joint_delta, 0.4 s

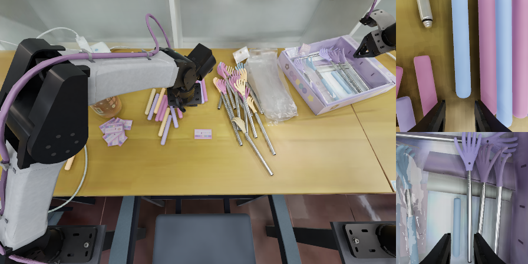R joints -11 132 120 -57 -6 -29, 530 -481 122, 37 4 -93, 31 -95 9, 19. L joints -41 137 106 -44 -16 -43, 419 98 16, 37 5 -93, 8 -100 -2, 25. Camera 43 60 530, 45 -1 -89, -1 -100 1

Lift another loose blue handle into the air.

R500503500500500500499 L515519529508499499501
